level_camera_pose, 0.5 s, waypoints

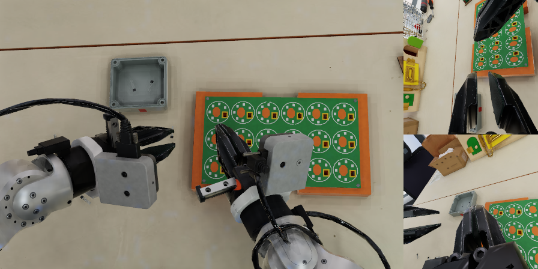R -25 580 159, -41 26 88, 90 25 35, 1. L -90 572 149, 73 55 41, 1 59 -81, 14. Camera 690, -8 96 26, 100 8 0
R494645290459526588590525535001 L477643287573555541501559419014

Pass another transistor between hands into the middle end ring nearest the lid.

R495652297478552582598512518000 L460648281557578526478545413014
